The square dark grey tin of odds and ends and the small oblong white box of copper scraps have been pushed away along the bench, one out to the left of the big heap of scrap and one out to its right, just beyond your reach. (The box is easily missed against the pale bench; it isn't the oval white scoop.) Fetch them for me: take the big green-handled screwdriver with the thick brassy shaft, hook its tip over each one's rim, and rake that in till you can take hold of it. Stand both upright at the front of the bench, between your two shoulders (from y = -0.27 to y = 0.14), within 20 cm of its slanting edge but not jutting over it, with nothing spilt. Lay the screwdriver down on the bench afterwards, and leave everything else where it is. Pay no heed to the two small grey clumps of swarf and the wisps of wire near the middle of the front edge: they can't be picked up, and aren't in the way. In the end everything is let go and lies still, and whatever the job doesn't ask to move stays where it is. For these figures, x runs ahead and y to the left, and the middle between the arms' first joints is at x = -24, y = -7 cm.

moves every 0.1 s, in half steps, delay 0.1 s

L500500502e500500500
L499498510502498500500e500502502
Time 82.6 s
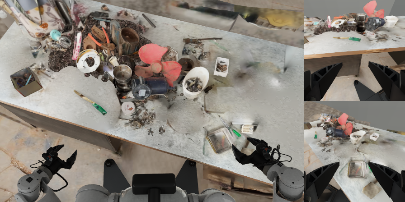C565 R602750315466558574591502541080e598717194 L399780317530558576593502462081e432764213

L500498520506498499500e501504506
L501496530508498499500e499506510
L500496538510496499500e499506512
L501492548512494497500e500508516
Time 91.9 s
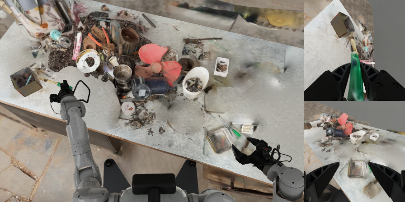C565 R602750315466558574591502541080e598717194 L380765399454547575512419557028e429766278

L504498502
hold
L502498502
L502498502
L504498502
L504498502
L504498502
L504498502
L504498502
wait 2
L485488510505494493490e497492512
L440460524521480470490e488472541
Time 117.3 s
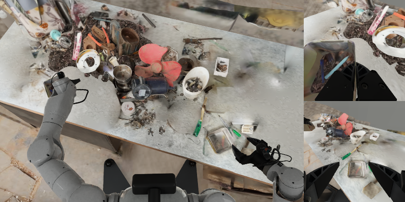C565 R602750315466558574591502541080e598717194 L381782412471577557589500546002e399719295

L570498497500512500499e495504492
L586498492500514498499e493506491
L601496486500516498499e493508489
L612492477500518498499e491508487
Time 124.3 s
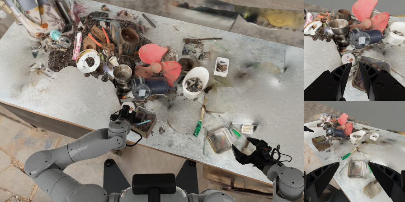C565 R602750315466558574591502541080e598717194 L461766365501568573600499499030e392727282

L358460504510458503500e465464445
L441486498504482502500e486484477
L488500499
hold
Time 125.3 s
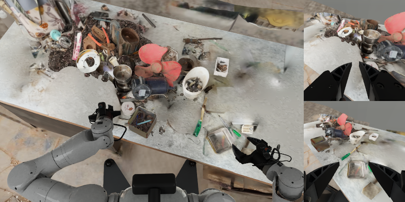C565 R603751316467557575592502539080e599718194 L443761366486564576598500518030e386721273

R505522532507512505500e501526508
R505526536509516507500e501532512
R504530542509516507500e501536514
R500534546509518509500e502540518
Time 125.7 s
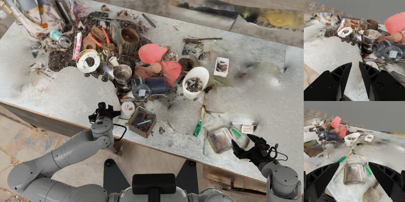C565 R605755323473552581595502530080e599724196 L443761366486564576598500518030e386721273

R499538550509520511500e502544522
R493542551507520511500e500546524
R489544553507520511500e501548528
R481546556505522512500e501548532
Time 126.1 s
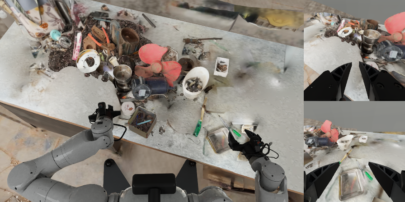C565 R605763333484545588599507515080e599733200 L443761366486564576598500518030e386721273

R477548554503522512500e502550536
R467548553503520510500e500548538
R463548550501520510500e500548540
R454550547499518510500e498546544
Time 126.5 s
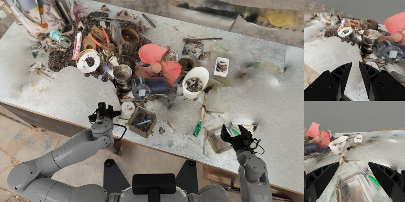C565 R602773344497542590599514497080e599743207 L443761366486564576598500518030e386721273

R450548543497518508500e498544546
R443546538495518507500e499540550
R439542532492516505500e499536550
R436538524492514503500e499532550
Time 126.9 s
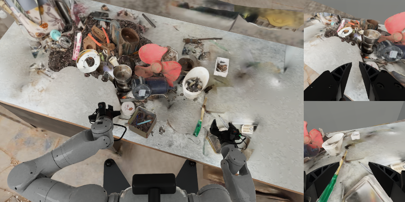C565 R592784353510546588596518480080e598752218 L443761366486564576598500518030e386721273

R437532518492512501500e499528550
R437530512490510499500e499526548
R440526508492508497500e499522548
R444522501492508497500e498518546
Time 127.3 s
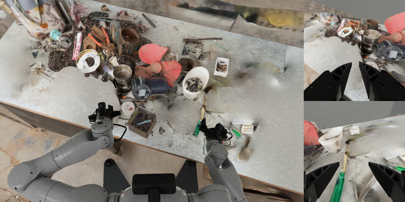C565 R581790356519551584594515470080e598758228 L443761366486564576598500518030e386721273

R451522495489508495500e498516544
R455516494491506493500e500512542
R461512492493506493500e500510540
R467510489493504493500e500508536
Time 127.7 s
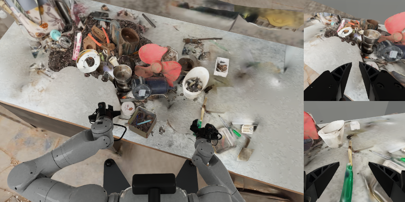C565 R573794354527555579592508463080e598760237 L443761366486564576598500518030e386721273

R471508489493504493500e499506530
R479506490493504493500e499504528
R483504492495502494500e500502520
R489502493497500494500e501500514
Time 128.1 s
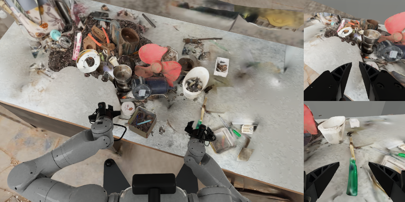C565 R568795352532557575592502460080e598762242 L443761366486564576598500518030e386721273

R493502495e501500508
Re500500504
hold
hold
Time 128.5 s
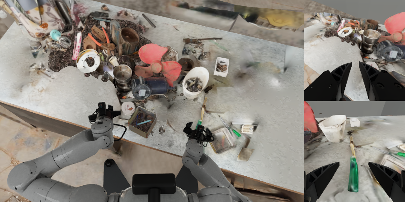C565 R568795351533557575592500460080e598762243 L443761366486564576598500518030e386721273

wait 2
R500510504500502500475
R503522508500502500475
R503530508498500500486
R503530508
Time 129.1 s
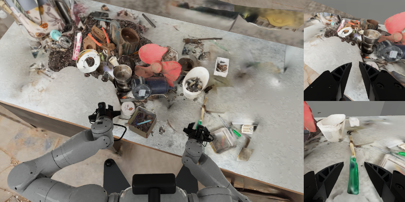C565 R568798352533557575591500459056e597762243 L443761366486564576598500518030e386721273

R501530510e485510495
R501530510e483512496
R503530506
R504522504
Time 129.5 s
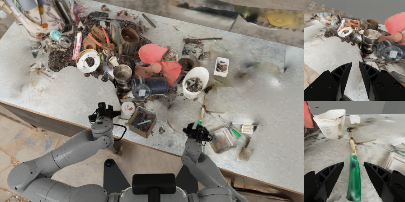C565 R569803354533557575592500460056e595763243 L443761366486564576598500518030e386721273

R500512502500500500460
R498504502500500500460
R498502500500500502460
R498502500500500502472
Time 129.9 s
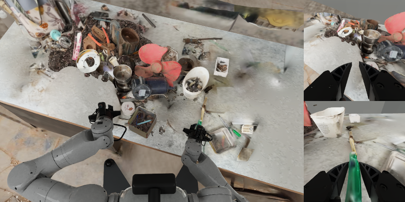C565 R569805355534557575591500459028e595764244 L443761366486564576598500518030e386721273

R498502500500500500472
R498502500500500500472
R498490500
R500478498
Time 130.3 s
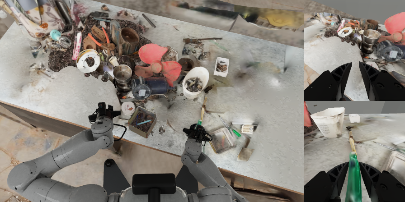C565 R569805354534557575591500459028e595764244 L443761366486564576598500518030e386721273

R500468502
R502466502
R502466502
R502466504
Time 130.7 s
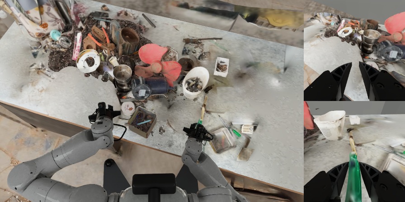C565 R568800354533558575591500459028e595764244 L443761366486564576598500518030e386721273

R502466504
R502472504e485510495
R502484504e485510493
R500496500
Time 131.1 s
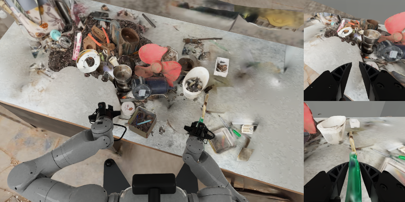C565 R569794354534557575591499459028e594764244 L443761366486564576598500518030e386721273

hold
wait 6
R507498507500502500490e496502504
R526494524502508502490e494504517
R553486547504518504490e491508533
